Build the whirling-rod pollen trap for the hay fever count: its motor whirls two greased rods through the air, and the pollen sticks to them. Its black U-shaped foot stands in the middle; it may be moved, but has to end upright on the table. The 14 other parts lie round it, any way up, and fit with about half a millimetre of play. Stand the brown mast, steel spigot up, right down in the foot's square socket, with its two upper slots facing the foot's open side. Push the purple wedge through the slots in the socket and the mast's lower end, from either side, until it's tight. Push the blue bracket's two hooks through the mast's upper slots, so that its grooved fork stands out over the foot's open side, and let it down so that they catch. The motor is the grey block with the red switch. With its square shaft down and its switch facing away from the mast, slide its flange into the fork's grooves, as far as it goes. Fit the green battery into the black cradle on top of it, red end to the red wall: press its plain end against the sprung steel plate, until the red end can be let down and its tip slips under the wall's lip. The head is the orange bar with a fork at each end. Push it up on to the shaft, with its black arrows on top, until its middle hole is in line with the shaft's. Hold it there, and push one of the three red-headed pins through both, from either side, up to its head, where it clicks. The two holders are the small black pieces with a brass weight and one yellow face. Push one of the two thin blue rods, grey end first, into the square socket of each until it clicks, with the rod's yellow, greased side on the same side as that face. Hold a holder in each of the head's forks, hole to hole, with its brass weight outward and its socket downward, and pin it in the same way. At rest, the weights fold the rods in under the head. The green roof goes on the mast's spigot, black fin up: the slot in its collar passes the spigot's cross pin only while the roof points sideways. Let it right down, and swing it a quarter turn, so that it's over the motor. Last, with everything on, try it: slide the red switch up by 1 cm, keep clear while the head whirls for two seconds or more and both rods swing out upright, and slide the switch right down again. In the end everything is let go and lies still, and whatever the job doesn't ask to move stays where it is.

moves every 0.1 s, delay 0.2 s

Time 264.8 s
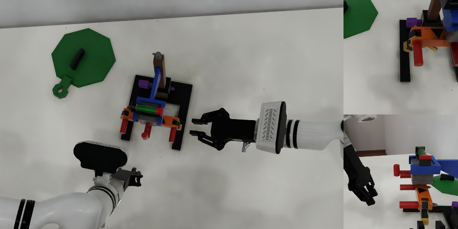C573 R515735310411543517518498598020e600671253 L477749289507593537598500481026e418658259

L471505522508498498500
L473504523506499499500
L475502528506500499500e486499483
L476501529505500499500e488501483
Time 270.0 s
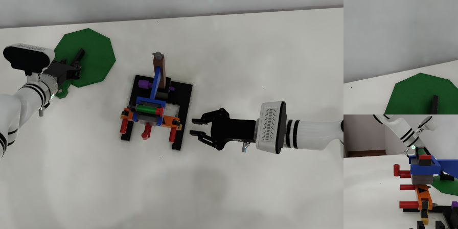C573 R515735310411543517518497598020e600671253 L440755357512577563598500481026e428659263

L501500500500500500485
L501500500500501500494
L500500500500500500494
L500500500500500500494
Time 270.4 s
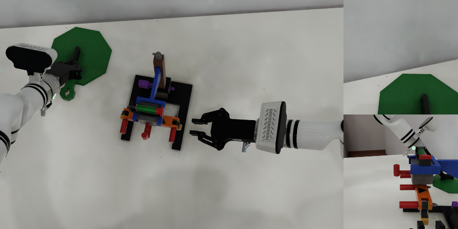C573 R515735310411543517518497598020e600671253 L441756358513577563598500480008e429660263

hold
hold
hold
hold
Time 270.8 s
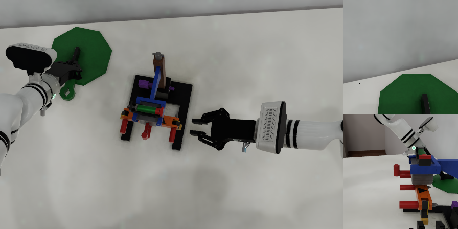C573 R515735310411543517518497598020e600671252 L441756358513577563598500480008e429660263

R509503490 L500487500
R518505480 L500474500
R524508472 L495465502500502503494
R524508471 L490466502500504506494
R522507474 L496472500500507506493
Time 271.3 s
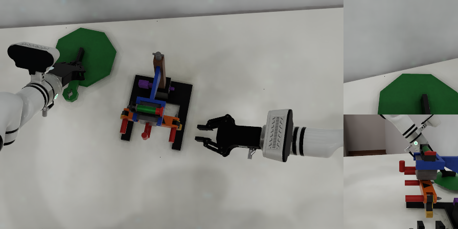C573 R520736306411543517518497598020e602671248 L444751356515578561598499478008e423653265

R522505475500500498500 L498469498499507506493
R522504475502500497500 L501464496499507507493
R524506474503500496500 L502460496499509509494
R524503474502500495500 L504458496500509509493
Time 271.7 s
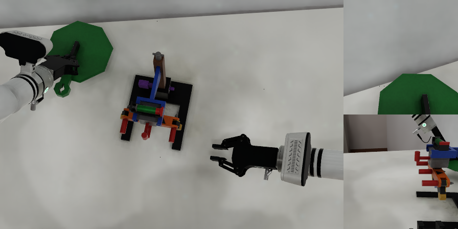C573 R528738295412544518517496598020e608670239 L444740354517579559596501471008e415640266

R525499475501500495500 L506456496501509509493
R525497475502499495500 L505458497502509509494
R517481488503499494500 L510454494501511508494
R507463501503499494500 L515448493499512507494e490469489
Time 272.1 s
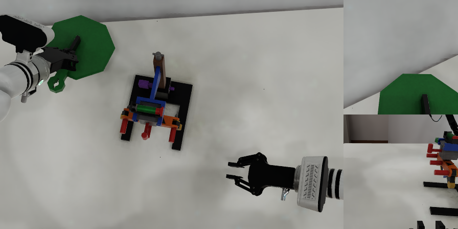C573 R537738285414548519516491598020e614665229 L446725351516582555592508461008e412626266

R497456513504498493500 L519445493499511505494e492472489
R492459517505498492500 L518451488498511506494
R486459521506497492500 L522454486498512507494
R485460521505497492500 L529452489499513506494
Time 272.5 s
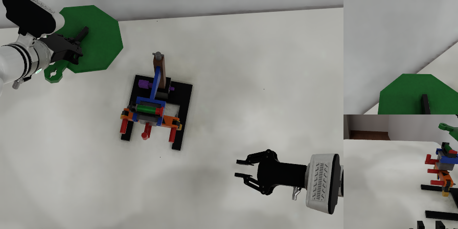C573 R538724287419555520515487598020e622654227 L454706347517584551582516445008e409614263

R484459523505497492500 L534456486499514506494e508482500
R484459523506497493500 L536460484498514506494e511485502
R486466520506496494500e499469531 L532472484498513506494
R489473515504497494500 L530479486499511505494
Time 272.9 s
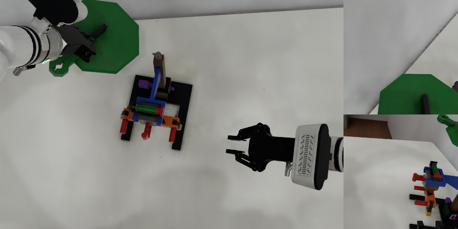C573 R532707296424562521512482598020e627639239 L466688341519587545568522430008e412604262

R490476513503497494500 L531482486499511504494
R494485508503497496500 L533486485499512504494
R498495502 L534490484499512503494
R500501498 L534493482499512503494
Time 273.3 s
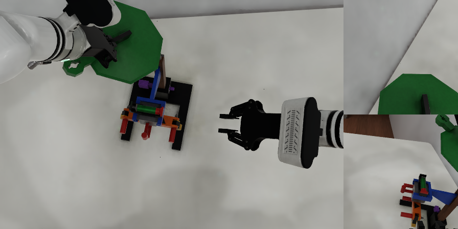C573 R527697303428566522508476597020e626629249 L478680334520589540554525419008e418600264

R500501498 L533499481499512504493
R500501498 L533504480499512504494
R500501498 L533507479498512503494
L530511479498512503494
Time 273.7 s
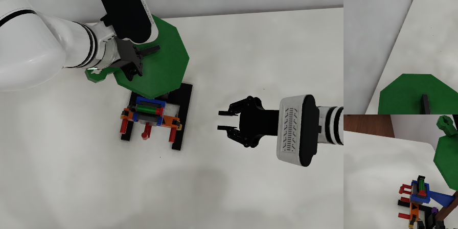C573 R527696303428566522507475597020e625627250 L489678328521591536541526412008e424598266

L528515479499512503494
L527517479499512503494
L525520479499512502494
L523522480499512502494
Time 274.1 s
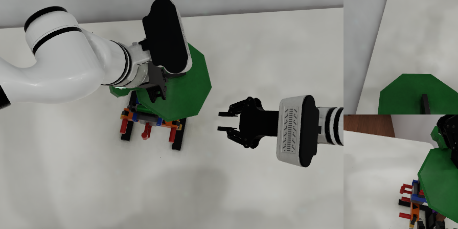C573 R527696303429567522506475597020e625627250 L501683318522593530522525406008e431600270

L518521481499510502494
L514514487500507501494
L511512490500506501494
L509512491500506501494
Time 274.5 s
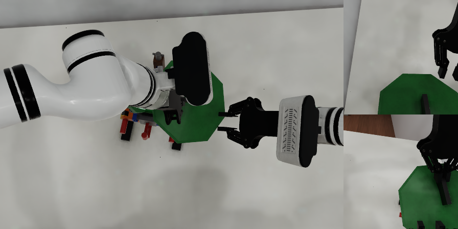C573 R527696303429567522506476597020e625627250 L509691311523594526508524403008e436603272

L508511491499506501494
L507509493499505500494
L505507494
L505506495500502500494
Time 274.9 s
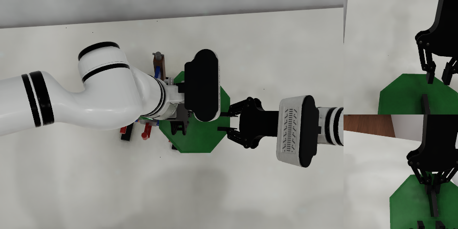C573 R527696303429567522506476597020e625627250 L512696307524594523499524403008e439605273

L505506496500503500494
L504506496500503500494
L504505496500503500494
L503504497
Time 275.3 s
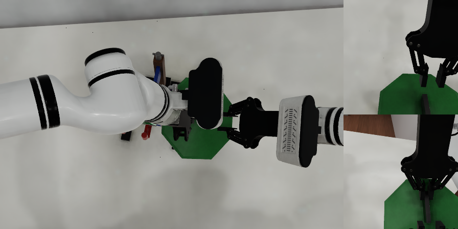C573 R527696303429567522506476597020e625627250 L513698305524595522496524403008e440607274

L503502498
hold
hold
hold
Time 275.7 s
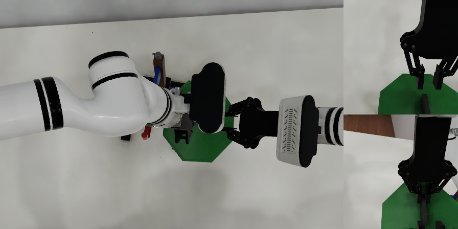C573 R527696303429567522506476597020e625627250 L514700304524595521494524403008e440607274

R494507501
R489512502
R488509504
R489506505
R491506504
R492505504
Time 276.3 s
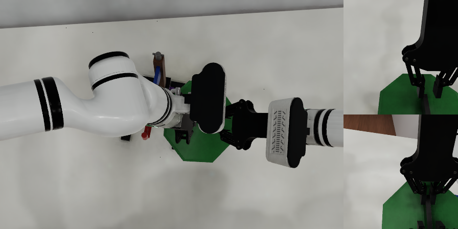C573 R524700303429567521506476597020e624629253 L514700304525595521494524403008e441607274

R495503503
R495502503
R495503503
R494504503
